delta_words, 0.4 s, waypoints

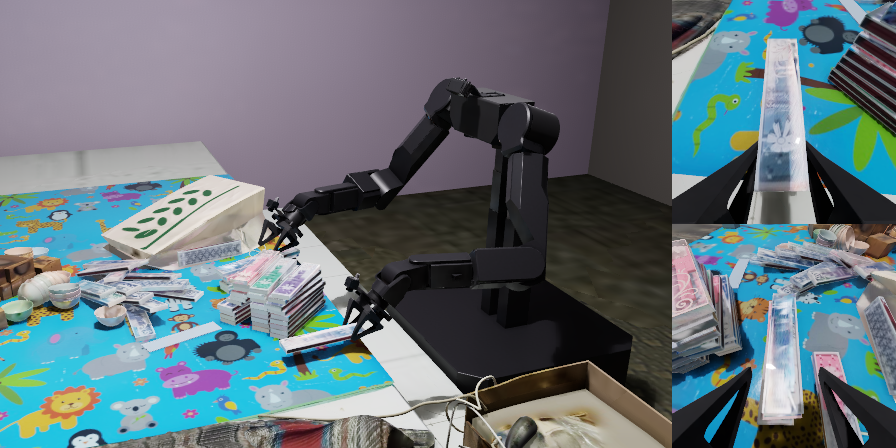R -197 758 1888, -63 60 -50, -62 -1 78, 76. L 36 812 1475, -66 69 -30, -42 0 91, 48. Camera 853, 0 34 94, 100 0 0

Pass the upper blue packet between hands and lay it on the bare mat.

R near 1 ccw 1 open 1 L right 2 down 8 away 4 tipright 1 close 13
